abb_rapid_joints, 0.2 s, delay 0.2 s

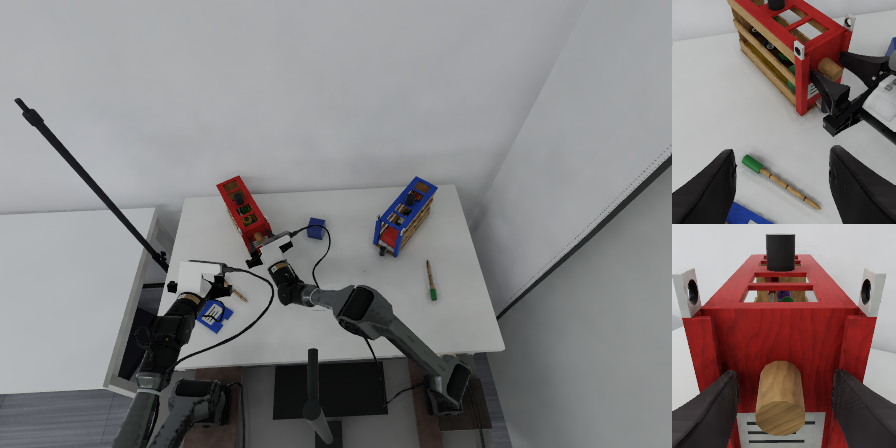R joints 57 143 -97 42 -44 -31, 437 190 100, 87 48 -10, 48 -88 0, 51. L joints -6 44 -33 0 28 0, 257 276 226, 82 -4 -57, -10 -99 -7, 50. Camera -150 -37 1032, 56 -1 -83, -4 -100 -2
T_ROB_R: MoveAbsJ [57.3,142.6,-97.4,42.2,-43.8,-31.0], vmax, fine, tool0;
T_ROB_R: g_MoveTo 50.6;
T_ROB_L: MoveAbsJ [-6.3,43.6,-33.1,0.3,28.2,-0.1], vmax, fine, tool0;
T_ROB_L: g_MoveTo 50.1;

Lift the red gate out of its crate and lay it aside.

T_ROB_R: MoveAbsJ [57.4,142.5,-97.2,41.9,-44.2,-30.3], vmax, fine, tool0;
T_ROB_R: g_MoveTo 17.3;
T_ROB_L: g_MoveTo 50.4;
